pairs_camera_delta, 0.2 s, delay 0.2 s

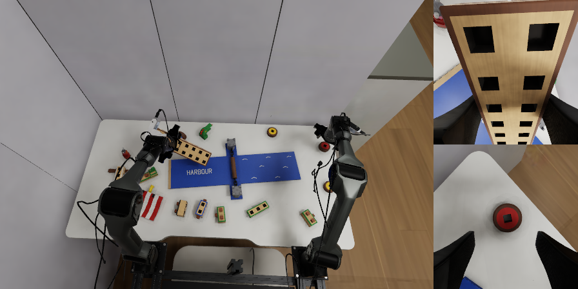R 512 -13 1159, 19 31 93, 69 64 -35, 76. L -184 -4 1068, 10 -1 99, 43 -90 -5, 63. Camera 1089, 0 -48 -88

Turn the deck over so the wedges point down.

R: position x=+7 y=+4 z=+10 rotation rx=-0.3 ry=+0.4 rz=+1.5 grip=-1 | L: position x=+41 y=+84 z=+36 rotation rx=-27.2 ry=+2.7 rz=-25.3 grip=-14
